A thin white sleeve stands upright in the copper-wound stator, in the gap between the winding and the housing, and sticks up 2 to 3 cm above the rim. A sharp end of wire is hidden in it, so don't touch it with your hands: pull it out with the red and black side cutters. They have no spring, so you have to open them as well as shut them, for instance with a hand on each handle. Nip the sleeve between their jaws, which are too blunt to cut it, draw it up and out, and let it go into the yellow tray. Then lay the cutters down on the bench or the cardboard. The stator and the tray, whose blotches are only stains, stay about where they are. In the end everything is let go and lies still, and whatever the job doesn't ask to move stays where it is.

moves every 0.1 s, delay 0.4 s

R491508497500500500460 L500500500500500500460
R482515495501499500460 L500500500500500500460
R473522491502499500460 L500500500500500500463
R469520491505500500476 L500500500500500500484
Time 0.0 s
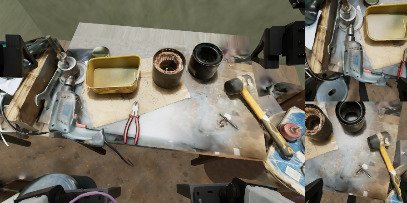C564 R568565309500587549600498504090 L432565303499588548600500503089

R469518492506502501485 L500500500500500500492
R479511497506503501500
R480512499506504501500
R478515499506504500500
R471520495506503500500
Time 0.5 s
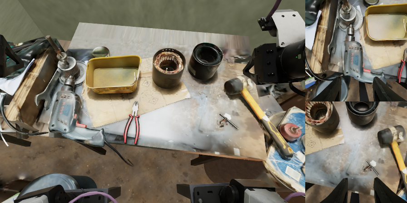C564 R559574305497588547600498509028 L432565303499588548600500503035

R479513497506504501500
R480512498507505501500
R479514499507505501500
R471520495506503501500
R480513498506504501500
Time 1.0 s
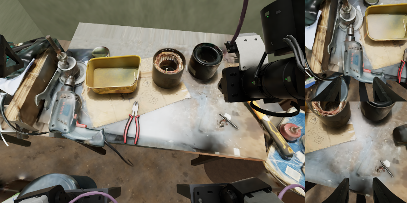C564 R547584301496588548599498512027 L432565303499588548600500503035

R480512500507505502500
R478513500507505502500
R471519496507504502500
R479514498506504502500
R479515500506505502500
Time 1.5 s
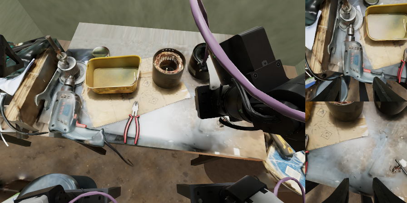C564 R536593298496587550599497513027 L432565303499588548600500503035

R476517500506505502500
R469522497506504501500
R477517499505504501500
R478515500506505502500
R476516500507505503500
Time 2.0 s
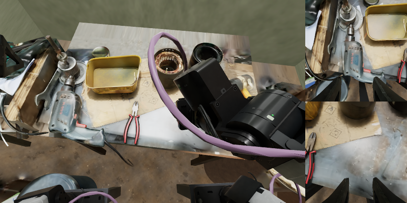C564 R527601295494585552599498514027 L432565303499588548600500503035

R470522496506503502500
R478517499505504502500
R477516500506504502500
R474516499506504503500
R470522496506503502500
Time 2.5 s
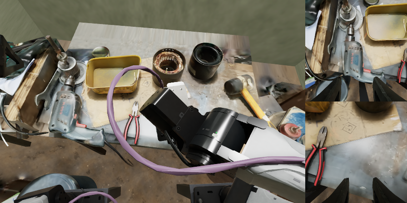C564 R515611291494584554599497516027 L432565303499588548600500503035

R478518497505503502500
R481513500506504502500
R484509501506504502500
R484510500505503501500
R485507501505502501500
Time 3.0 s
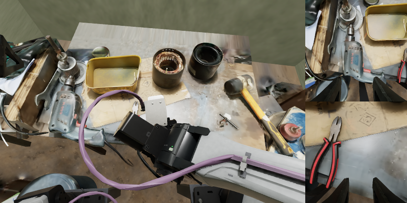C564 R504620288493583555599497516027 L432565303499588548600500503035

R487503502505502502500
R488500503505502502500
R489499503505502502500
R490500503504502501500
R489499502504502501500
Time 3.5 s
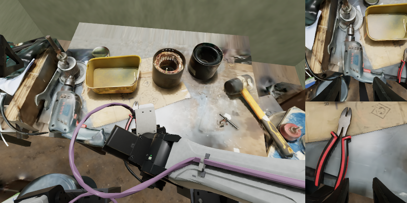C564 R499627286493582557599497516027 L432565303499588548600500503035

R489499502504502501500
R490497503504501501500
R493495504504501501500
R495494505504502501500
R496493504504502501500
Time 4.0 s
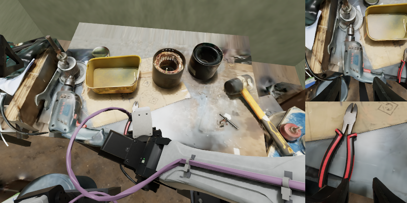C564 R496630285493582557599498515027 L432565303499588548600500503035

R496494504504501500500
R496494504504501500500
R497495503503501500500
R499497502
hold
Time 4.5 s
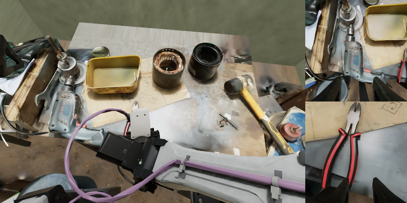C564 R495630285492581558599499515027 L432565303499588548600500503035

hold
hold
hold
R498506504
R496511508501499499500
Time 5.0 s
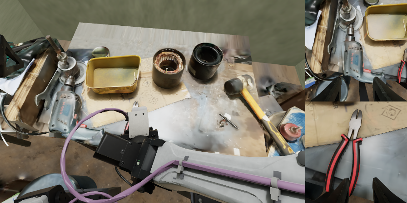C564 R494629286492579560599499514027 L432565303499588548600500503035

R493517514
R492518517
R492516519502499501500
R492512517502499502500
R492509515502498503500
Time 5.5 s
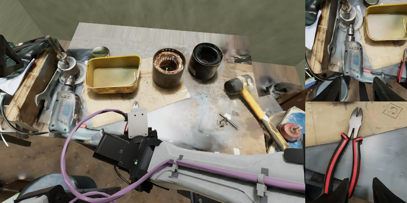C564 R493631286493579560599497514027 L432565303499588548600500503035

R493507513502498502500
R495505510
R496505508
R497505508
R498506509
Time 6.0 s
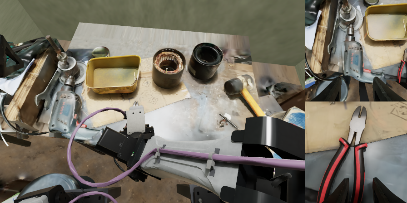C564 R491638291494579562599497514027 L432565303499588548600500503035

R498507510
R498506509
R498504507
R498502504
R498501503
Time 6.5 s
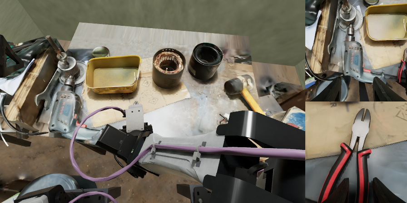C564 R491640294494578562599497514027 L432565303499588548600500503035

R499501502
R499501502
R500501502
R500502502
hold
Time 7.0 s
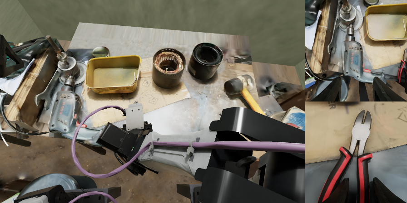C564 R490641295494577563599497514027 L432565303499588548600500503035

R499502499
R500502498
R501502498
R501501499
hold
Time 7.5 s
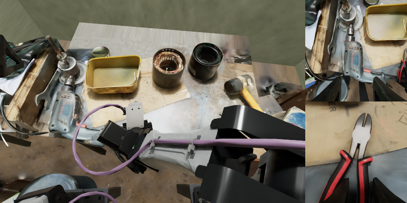C564 R490641296493578563599497515027 L432565303499588548600500503035

hold
R501501499500500500473
R501501499500501500473
R501501499500501500486
R502501500500501500486
R502501500500501500486
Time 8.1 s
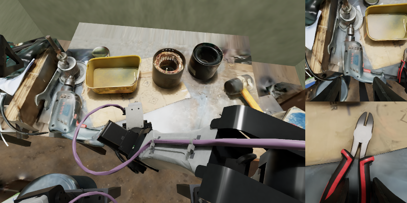C564 R490641296492578562599498515021 L432565303499588548600500503035

R504489500 L508504499499501496500
R506477500 L515508499499501493500
R508463501 L524513498498502489500
R508449503 L530516498498502486500
R505440506502500503490 L533514497498502484500
R500449506502500503490 L526508497500501487500
R503451507 L527506497501501486500
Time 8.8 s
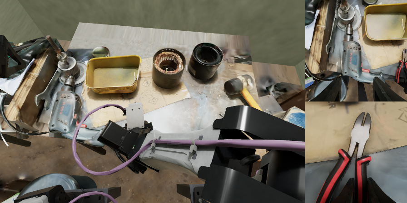C564 R491641295494579561599496515015 L434567303501588547600498503035

R507452508 L529507497501501485500
R511446510 L534510497500502484500
R507451509502499503490 L527507498500502487500
R511454514502498503490 L528507498500502486500
R518460517501498502490 L529507498500501485500
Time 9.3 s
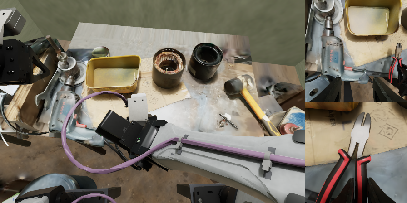C564 R495625296495580560599496514015 L444574303517588543598481500035

R524458523501498502490 L534510496499502483500
R515461518503498504490 L527506497500502486500
R513465520504496504490 L527504498500501486500
R516469523503496504490 L529505498500502485500
R522470529503496504490 L533508497500502484500
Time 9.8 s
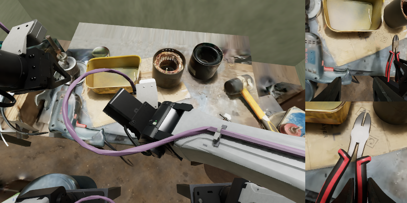C564 R502615300496581558599495513015 L453579302530586541594467499035

R517470526504497505490 L526505497500502486500
R503471516506495505490 L531506498500502484500
R491473508506494506490 L537508498500502481500
R488474506506495506490 L535508497499503483500
R489474507507497506490 L536508498499502481500
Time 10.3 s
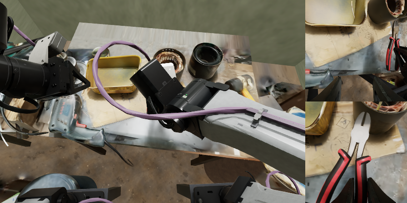C564 R513611309498583556599495511015 L462584302544582537588453498035

R490474507507498506490 L539506501500502479500
R490474507507498506490 L534506499500502481500
R491476507506498506490 L535505499500502481500
R494484505504499504490 L533501502501502481500
R496494502502499502490 L534502500501503481500
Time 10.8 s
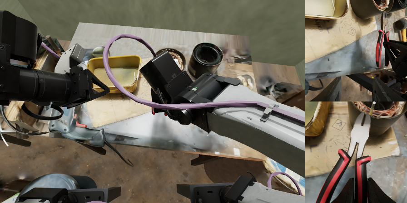C564 R515610310497583555599494514015 L473590301559574533578438498035

R498500501 L524498501501502486500
R499501500 L521496502502502487500
R499502500 L519497502501502488500
L519501499500502489500
R500502500 L517502499499502490500
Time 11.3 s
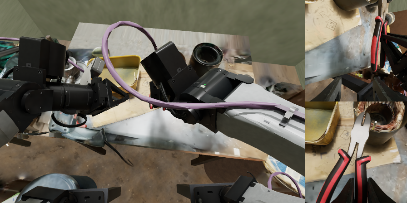C564 R513603312492580559599499515015 L485597300573562530565424499035

R500503500 L515500499500502491500
R501503499 L514500499500502492500
R501503499 L513500498500502493500
R501503499 L513500498499502493500
R501503499 L511500498499502494500
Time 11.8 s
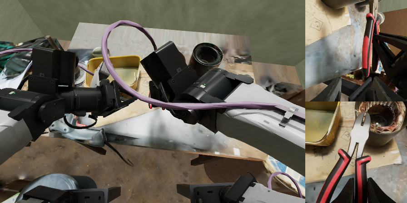C564 R512603312491579560599499515015 L491598300579554530556417498035

R501503499 L508499498500502495500
R501503499 L506499498500502496500
R501503499 L504499497500502497500
R501503499 L504499496499502498500
R501502499 L503500496499502498500
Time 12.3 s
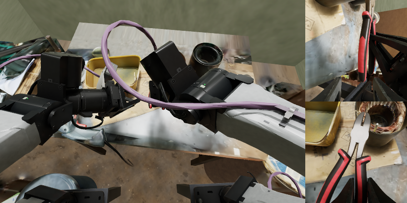C564 R512603312491579560599499515015 L494599301582549529552414498034

R501502499 L503500496499502498500
L503500496
L502501497
L501500498
hold
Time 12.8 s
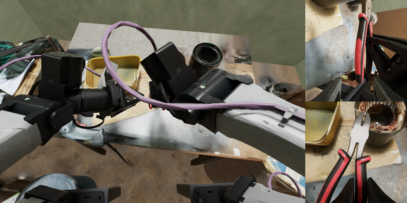C564 R513603312491580560599499515015 L495599301583547529550413498034

hold
hold
L505503501
L510505502
L515509504
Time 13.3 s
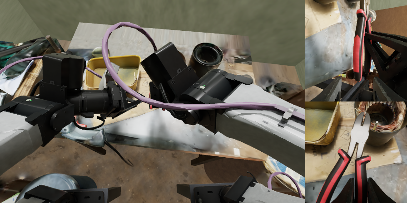C564 R513604312491580560599499515015 L495599300584546528549413498034

L515509507
L512508509501497501500
L509505510502497501500
L506504511502497501500
L506504510502497501500
L506504509502497502500
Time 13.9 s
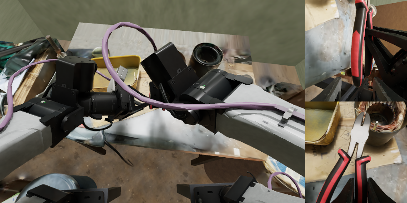C564 R513604312491580560599499515015 L501602299585546524548412498034

L506504508502497502500
L505504509502497502500
L503503508502497501500
L501502508502497501500
L499500507502497501500
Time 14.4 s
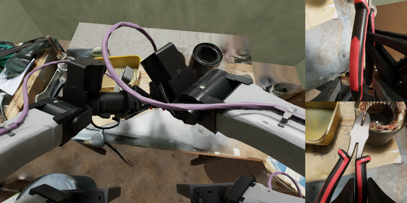C564 R513604312491580560599499515015 L504603300586546524548412498034

L498501506502497502500
L498502505501497502500
L498502504501497502500
L499501504
L499501502
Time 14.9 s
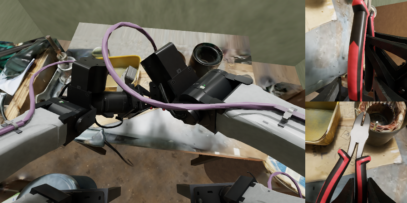C564 R513604312491580560599499515015 L506604301586545525547412497034

hold
hold
hold
hold
hold
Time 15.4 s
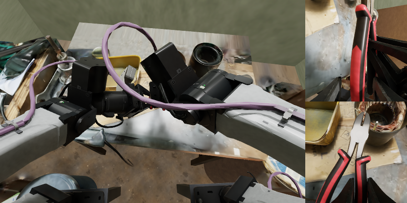C564 R513604312491580560599499515015 L505604302584547527549413498034

L500500500500501500465
L500499500500501500465
L501499500500501500487
L500500500500500500488
L500500500500500500488
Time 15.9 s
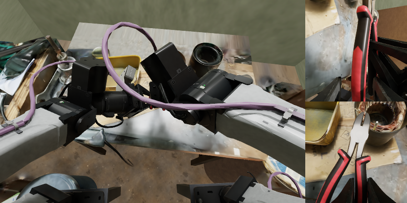C564 R513604312491580560599499515015 L505605302584547528549413498024

L500500500500500500489
R505501502500496500490 L500501502500504500490
R510502503500492500490 L500502504500509500490
R518503506500484500490 L500503507500517500490
R523500508502478500490 L500501510502521499490
R517498507502480500490 L499499508502518499490
R508500503502484500490 L497501503502512499490
R501502501501487500490 L495504501501508499490
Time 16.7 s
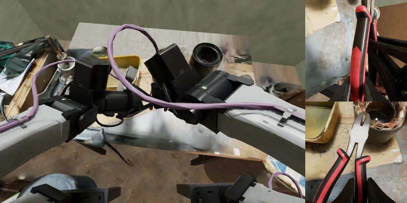C564 R514605312490581558598500518014 L506606303585548523549413497012

R500507500501491500490 L497508500502505500490
R500509501501494500490 L499510501502504499490
R498508502502495501490 L499509502502502500490
R498507503502496501490 L499509502502502499490
R498507503502496500490 L499509501
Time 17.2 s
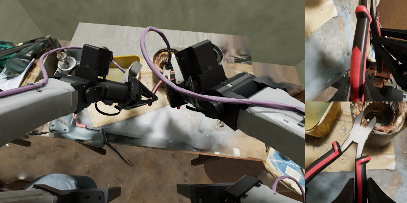C564 R521607314480581556594500534014 L506608305588547508547413489012

R498508503501497500490 L499510501
R497509503501497500490 L499510501
R497509504501497500490 L498510502
R497506503501497501490 L499508501
R497503503501497501490 L499505501
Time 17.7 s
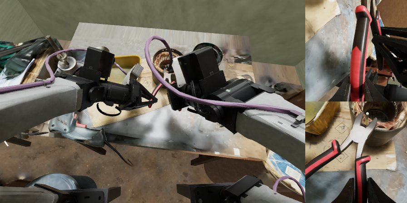C564 R522611314479580556594500535014 L506612306588547506547413487012

R497501503501497501490 L499503501
R498500503501497500490 L499502501
R498500503 L499502500
R497500502 L499502500
R497501502
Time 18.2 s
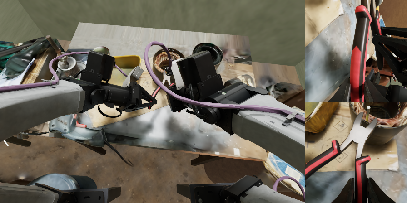C564 R522614314479580556594500535014 L506614306588547506547413487012

R498500501
hold
hold
hold
hold
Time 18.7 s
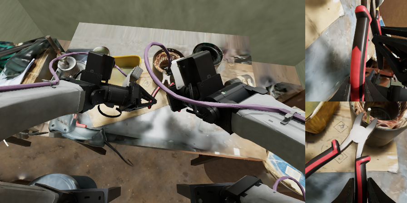C564 R522614315479580556593499537014 L506615306588546507547413487012

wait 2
R499499502 L500500501500499500490
R498499503500501501490 L501500503
R498499507500503501490 L502499506500497500490
R498498510500504501490 L504499509500496500490
R498497511501506501490 L505498510500494500490
R498496512501507501490 L507497511501494500490
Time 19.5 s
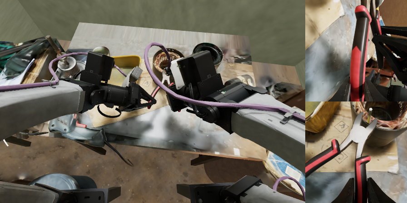C564 R522614315478580556593499538014 L505615306589546507546412486012

R498495509501509501490 L508496508501493500490
R497494507501509501490 L508495506501492500490
R497493505501510501490 L508494504501492500490
R496492504501510501490 L508493504501491500490
R496492504501510501490 L507493503501491500490
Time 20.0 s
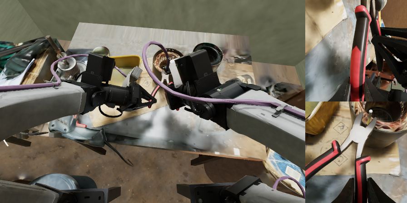C564 R521615316479581555593499536014 L506616308588547510547413489012

R496492504502509501490 L506493503501491500490
R496492504502509501490 L506493503501492501490
R496492504502509501490 L506493503500492501490
R495492504501509501490 L505493503500492500490
R495492503501508501490 L505493503500492500490
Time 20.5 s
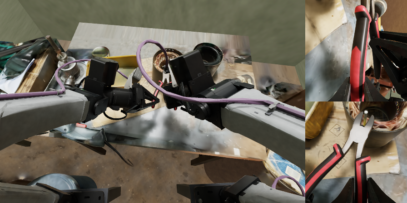C564 R520616317484581557596499528014 L508617308587546516548412492012

R495492503501508501490 L505493502500492500490
R495492503502508501490 L505493502500492500490
R495492503502508501490 L505493502500491500490
R495492503502508500490 L505493503500491500490
R496492504502506500490 L504493503500493500490
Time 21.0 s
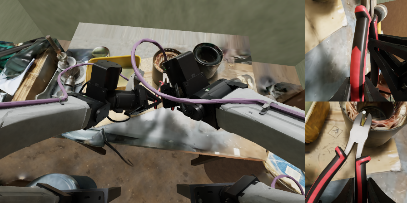C564 R519616317488581558598499521014 L510617308586547521549413495012

R497492504502505500490 L503493504500494500490
R497492504502504500490 L502494503500495500490
R497492504502503500490 L502493503501496500490
R497492504502503500490 L501494503501496500490
R498493503 L501495503501497500490
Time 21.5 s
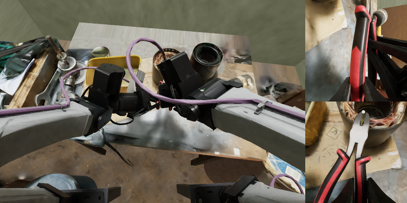C564 R519616317491581558599499516014 L511616307584547526549413497012

R499496502 L501497502
R500498502 L501498501
R499498502
R499498502
R499498502
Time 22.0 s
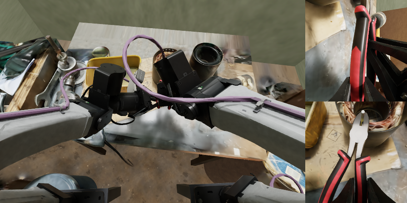C564 R518614317494580559599499513014 L511615308584547528549413498012

R498498502
R498498502
R498499502
R499499502
R499499501
R499499501
R499496501 L500497501
R499494501 L500494501
R499489501 L500489501
R499484501 L500485501
R500481501 L501482501
R502480500 L502481501
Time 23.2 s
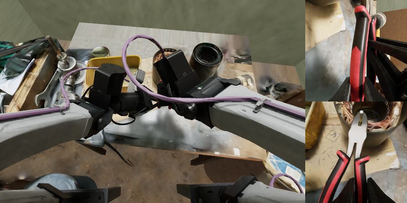C564 R518614317494580559599498512014 L511615308583547529550413498012

R503478499 L503479500
R503476499 L503477500
R503471499 L503472500501503499490
R504469498 L503470499500503499490
R504477497 L503478498499503499490
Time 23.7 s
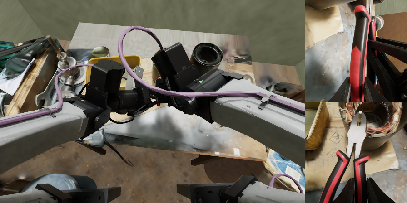C564 R517610318494581559599498513014 L511611308582548531550413500012

R504487495 L503487496499504499490
R504496494 L503496495498504499490
R504499494 L503498495498504499490
R504498494 L504498495498504499490
R504498495 L503498496498504499490
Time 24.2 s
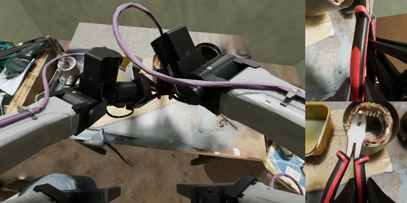C564 R517601319494579561599497513014 L511602309582547533550413499012

R503498495 L503498496498503499490
R502499497 L503499498
R501500498 L502500499
hold
hold
